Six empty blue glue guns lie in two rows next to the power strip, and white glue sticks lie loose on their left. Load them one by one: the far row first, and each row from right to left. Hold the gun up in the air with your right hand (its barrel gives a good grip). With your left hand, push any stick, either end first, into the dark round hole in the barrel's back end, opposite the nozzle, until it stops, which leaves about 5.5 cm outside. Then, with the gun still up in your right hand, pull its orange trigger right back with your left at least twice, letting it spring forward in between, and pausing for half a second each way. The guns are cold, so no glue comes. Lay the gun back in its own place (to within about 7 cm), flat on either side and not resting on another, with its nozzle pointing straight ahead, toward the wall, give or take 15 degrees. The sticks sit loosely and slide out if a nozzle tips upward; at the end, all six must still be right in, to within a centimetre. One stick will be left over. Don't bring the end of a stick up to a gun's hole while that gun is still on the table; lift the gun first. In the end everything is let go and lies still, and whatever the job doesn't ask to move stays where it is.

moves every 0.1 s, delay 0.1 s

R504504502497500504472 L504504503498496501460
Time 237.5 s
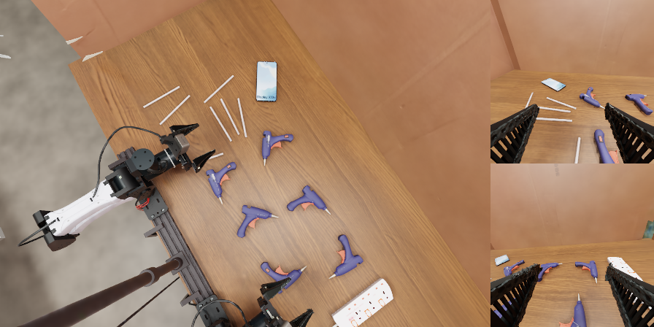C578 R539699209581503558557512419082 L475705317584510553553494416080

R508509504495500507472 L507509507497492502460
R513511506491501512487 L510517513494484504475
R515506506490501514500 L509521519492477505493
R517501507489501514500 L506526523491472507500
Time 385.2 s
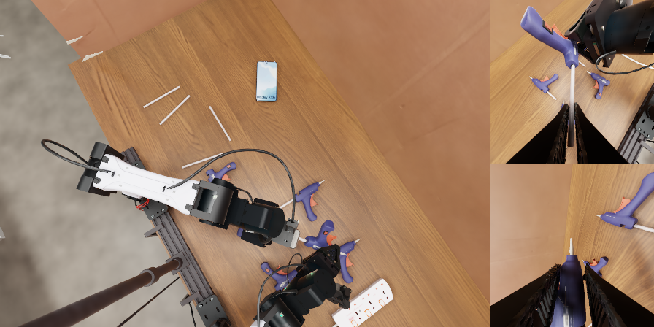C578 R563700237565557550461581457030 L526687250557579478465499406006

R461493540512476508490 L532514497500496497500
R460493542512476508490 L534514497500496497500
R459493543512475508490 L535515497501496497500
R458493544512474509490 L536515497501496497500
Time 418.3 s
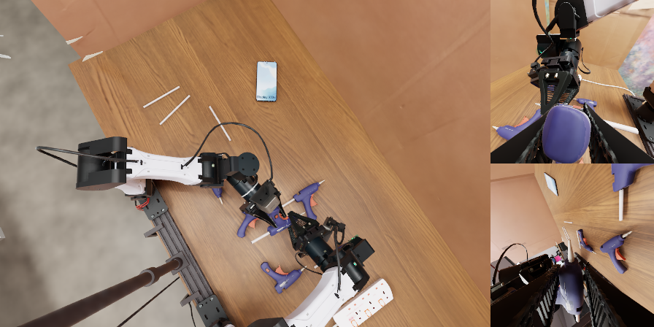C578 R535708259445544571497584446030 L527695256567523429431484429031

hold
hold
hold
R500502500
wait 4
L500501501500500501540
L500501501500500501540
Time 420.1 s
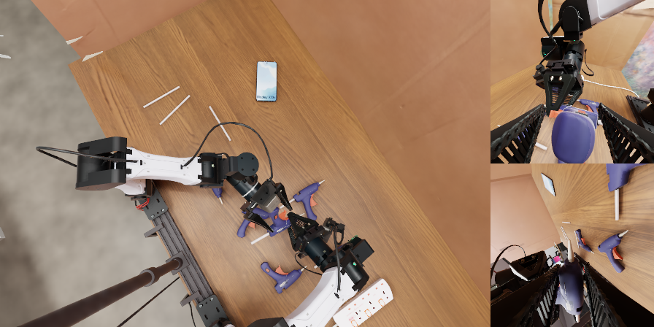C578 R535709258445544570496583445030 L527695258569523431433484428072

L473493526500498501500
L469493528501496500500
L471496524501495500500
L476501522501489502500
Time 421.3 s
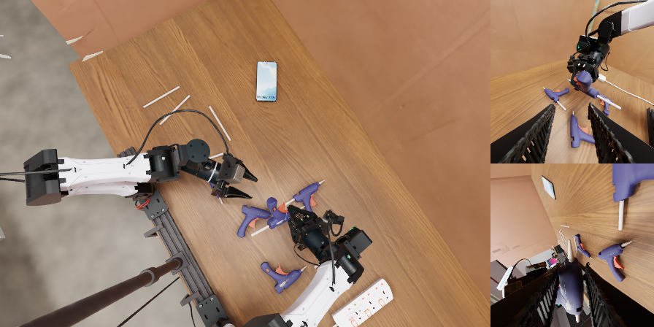C578 R535711266449553568505581441030 L509694279591528470475480405045

R504525535473509490490 L495527532499468510500
R507531535472510489490 L494527533499467509500
R508538534470511488490 L493526534499467508500
R510540534470511487490 L492526534499467508500
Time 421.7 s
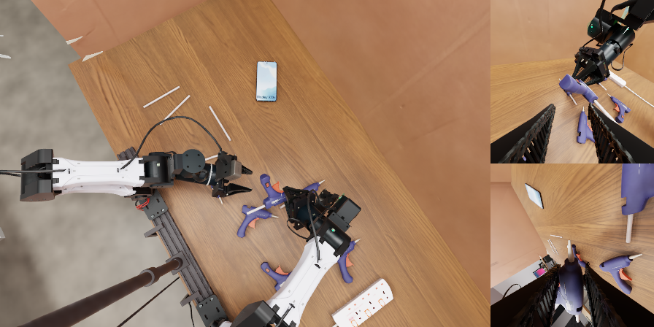C578 R534715279458572556511565425030 L507699285594534494502478403045

R511538533471511485490 L491526534499467508500
R512538533473511484490 L490525534500467508500
R513539532474511482490 L488526534500467508500
R513532520481509486490 L490523527501474507500
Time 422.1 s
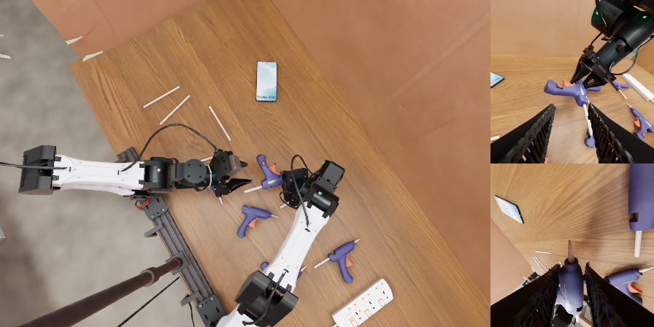C578 R533723292470588537514543411030 L506704292590540519530477407045

R513536516482509485490 L490521527501475506500
R513539515481509484490 L489521526501474506500
R513535513484508485490 L490519522501478506500
R508541506486506489490 L490516523501476505500
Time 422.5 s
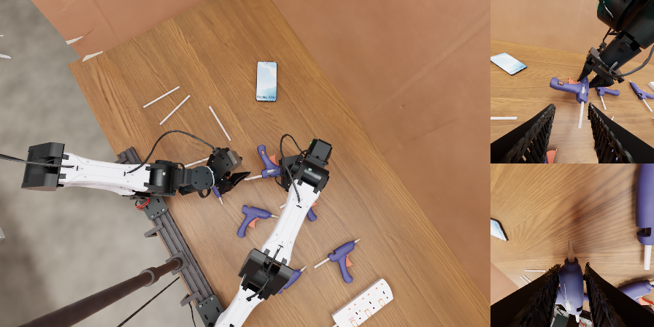C578 R535732299483595525514528405030 L503710298581546537550480416045

R509542498488506491490 L490513525501474504500
R511536496490505493490 L491512527501471504500
R509531496492504494490 L492507528502469502500
R506524497494503496490 L493505528502469501500
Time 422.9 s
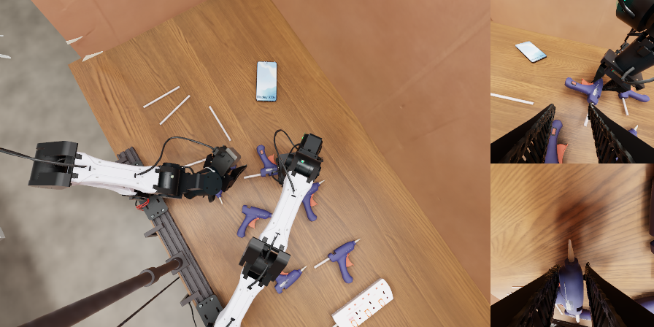C578 R535741299486597518512519403030 L500717304566553554569485429045

R505519498495503496490 L492505527502469500500
R504518498496502496490 L492504527503469499500
R505519498496502496490 L492504527503468499500
R504519496495502496490 L492504527504468499500
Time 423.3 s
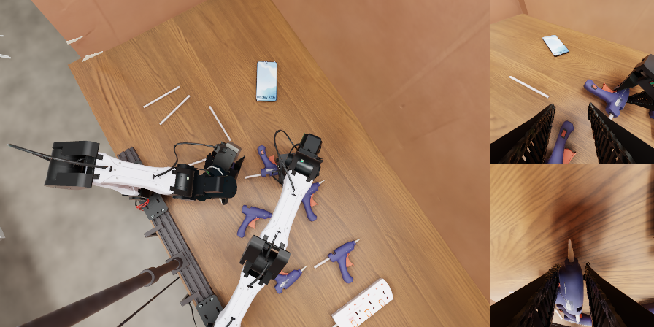C578 R536741300487597519512521403030 L496722310545557569586492450045

R502519493494502497490 L493503527504468497500
R502520493494502497532 L494503528505469497500
R502519493493502497532 L494504527505469497500
R507512495496502496525 L495505526506470497500
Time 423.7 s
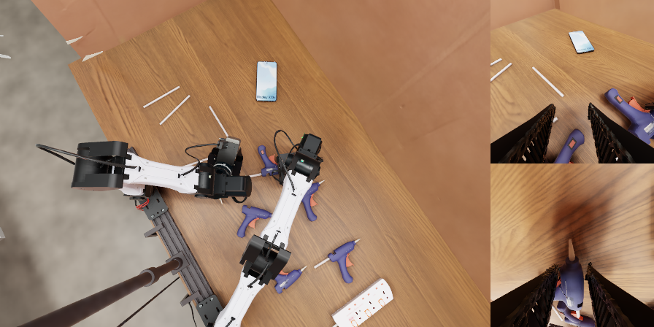C578 R536742300488597519512520403061 L493726316518560578597500478045

R511506497498502496500 L496506526506470496500
R511488498501501496500 L497505523507474496500
R512473499504501496500 L498505521507477496500
R512459500506501495500 L499505518507480496500
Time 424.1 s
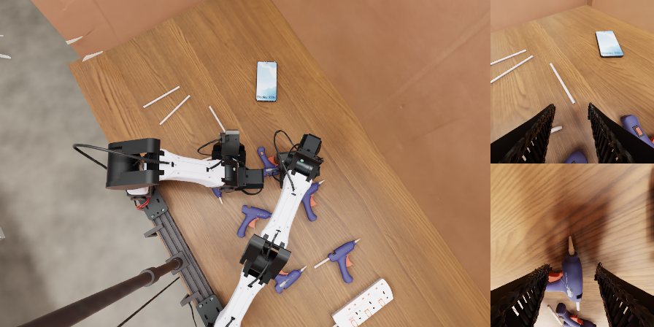C578 R537743300489598518512519403061 L490729322494559580600503505045

R510459501506500495500 L501502514507487496500
R507460502506500491500 L500504515507488498500
R503466503504500487500 L497505517506488501500
R496473498500500482500 L499505515506491501500
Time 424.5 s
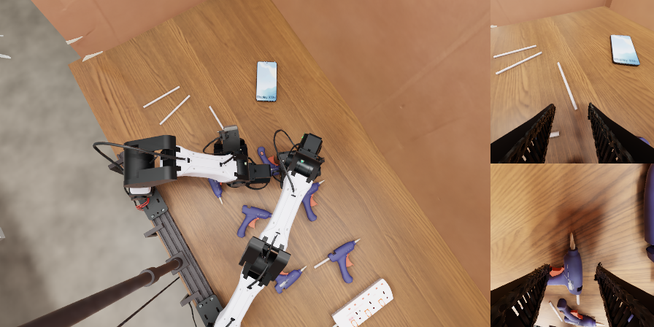C578 R538738299493598520512521403061 L489731326483559579598502520045

R495481497499500485500 L500503510505495500500
R497484498499500490500 L502499506505498500500
R505484498500502493500 L502499505505499501500
R509483497501502495500 L502499505505500502500
